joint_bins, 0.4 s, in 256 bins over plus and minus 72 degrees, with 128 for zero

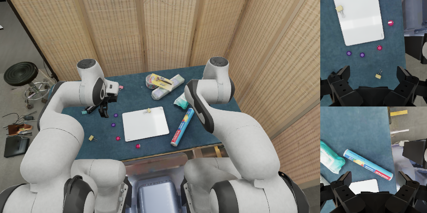R joints -1 -41 0 -153 -1 113 45, 337 -252 327, 3 -3 -100, -100 0 -3, 85. L joints -1 -42 1 -154 -1 113 45, 332 245 321, 2 -2 -100, -100 0 -2, 85. Camera -193 -12 1140, 55 -2 -84, -2 -100 1

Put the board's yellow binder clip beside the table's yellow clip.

128 128 128 128 128 128 128 255 127 135 125 128 126 136 121 150
